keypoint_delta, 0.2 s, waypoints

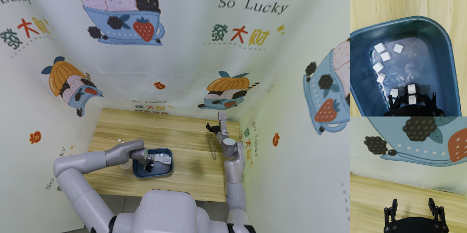R 244 1039 476, -9 60 79, 99 1 11, 70. L -153 1155 251, 14 99 -1, -7 0 -100, 16. Camera 1181, 0 89 46, 100 0 0

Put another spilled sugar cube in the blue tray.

L499506501501501506500501494
